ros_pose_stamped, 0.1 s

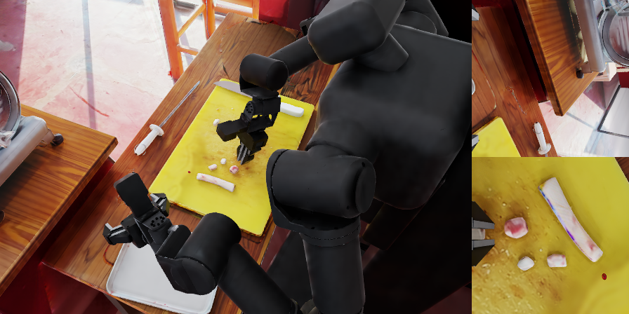R 295 -57 41, 12 25 -96, 91 -42 0, 12. L 364 327 234, 79 -21 -57, -28 -96 -3, 107. Camera -48 545 993, 31 -50 -81, -85 -53 1
right_pose: {position: {x: 0.2951, y: -0.0573, z: 0.0410}, orientation: {x: -0.835, y: -0.532, z: -0.119, w: 0.076}}
right_gripper: {position: 0.0117}
left_pose: {position: {x: 0.3638, y: 0.3268, z: 0.2337}, orientation: {x: 0.877, y: -0.131, z: 0.460, w: 0.051}}
left_gripper: {position: 0.1066}

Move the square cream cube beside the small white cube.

right_pose: {position: {x: 0.2955, y: -0.0560, z: 0.0343}, orientation: {x: -0.835, y: -0.532, z: -0.118, w: 0.075}}
right_gripper: {position: 0.0106}
